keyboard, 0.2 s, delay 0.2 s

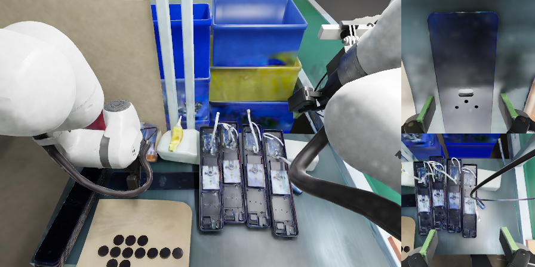R 242 344 402, 1 86 50, 100 -1 1, 86. L -216 755 519, 1 100 0, 1 0 100, 86. Camera 757, 0 71 71, 100 0 0

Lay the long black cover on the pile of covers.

R> d2 f3 w1 k1 e1 L> x5
